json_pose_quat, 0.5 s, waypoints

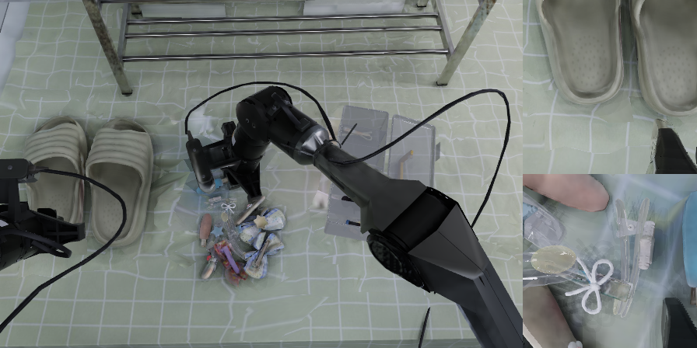R 379 99 14, 3 26 -97, 93 34 12, 17. L 237 336 168, 51 0 -86, 2 -100 1, 20. Camera 9 49 761, 45 0 -89, -1 -100 0
{"right": {"position": [0.379, 0.099, 0.014], "rotation": [0.060, -0.562, -0.817, -0.115], "gripper": 0.017}, "left": {"position": [0.237, 0.336, 0.168], "rotation": [0.002, 0.965, 0.009, 0.262], "gripper": 0.020}}

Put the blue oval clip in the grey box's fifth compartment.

{"right": {"position": [0.379, 0.101, 0.018], "rotation": [-0.016, -0.569, -0.814, -0.114], "gripper": 0.019}, "left": {"rotation": [0.000, 0.966, 0.009, 0.260], "gripper": 0.019}}
